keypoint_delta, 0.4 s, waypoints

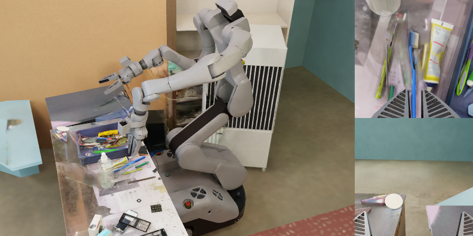R -412 1074 1876, -86 37 -35, -38 -1 93, 119. L -215 1179 1431, -20 98 1, -59 -13 80, 16. Base. Camera 1254, 0 56 83, 100 0 0

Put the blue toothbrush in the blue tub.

R500500500500500500500500500 L491555499504501496499500503 B500500500
